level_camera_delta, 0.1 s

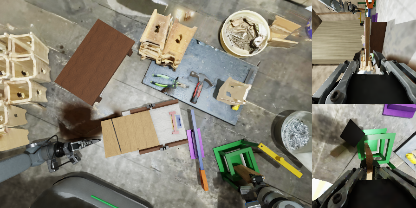R 413 837 -238, 14 98 13, -28 -9 96, 12. L -270 880 -89, 97 0 24, 0 100 1, 35. Camera 1003, 0 100 9, 100 0 0

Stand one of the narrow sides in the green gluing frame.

R501515498501500499488 L500500500500500500501
